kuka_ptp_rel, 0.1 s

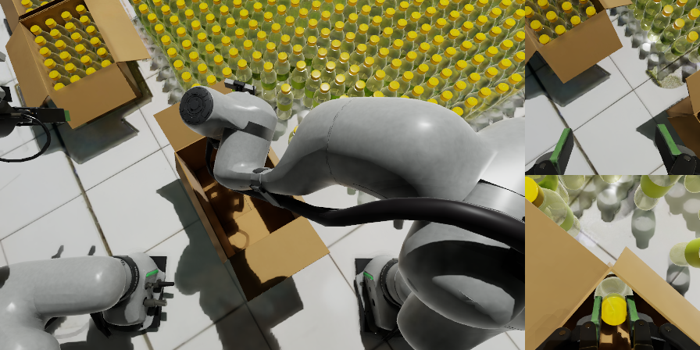R joints 47 14 5 -119 -27 136 90, 413 53 175, 29 -11 -95, -29 -96 2, 30. L joints 5 -63 7 -161 2 127 10, 349 446 403, 48 1 -88, 1 -100 0, 91. Camera 59 -45 929, 28 4 -96, 1 -100 -4

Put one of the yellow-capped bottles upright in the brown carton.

R: PTP_REL {A1 0.03, A2 0.06, A3 -0.03, A4 -0.06, A5 -0.16, A6 0.18, A7 0.22}
R: GRIP(0.4)
